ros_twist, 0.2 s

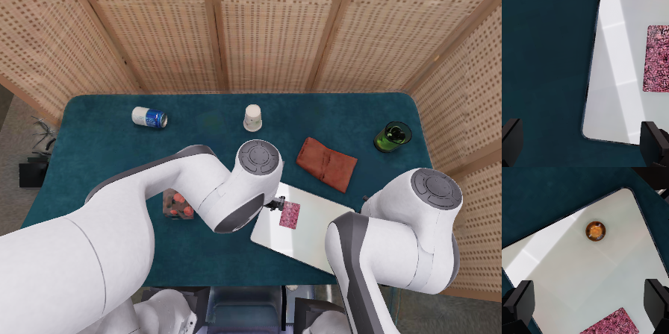R 276 -246 210, -6 0 -100, -75 65 5, 72. L 332 11 171, 0 0 -100, -15 -99 0, 77. Camera 159 0 904, 36 5 -93, 11 -99 -1

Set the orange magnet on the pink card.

right_twist: {linear: {x: -0.058, y: 0.000, z: -0.136}, angular: {x: -0.11, y: 0.08, z: -1.16}}
right_gripper: {position: 0.066}
left_twist: {linear: {x: -0.030, y: 0.232, z: 0.100}, angular: {x: -0.03, y: 0.01, z: 0.01}}
left_gripper: {position: 0.080}
